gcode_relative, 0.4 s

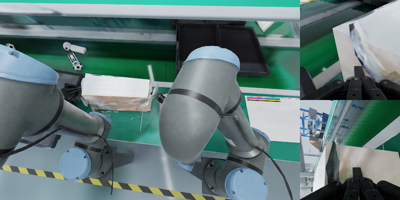R 360 47 117, 59 75 -31, -2 -37 -93, 0. L 364 430 114, 67 -57 -48, -67 -74 -7, 0. Camera 73 -6 758, 36 10 -93, 11 -99 -6

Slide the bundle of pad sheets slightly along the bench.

T1 G91 G1 X0.1 Y0.5 Z0.2
T2 G91 G1 X-0.9 Y-2.0 Z0.1
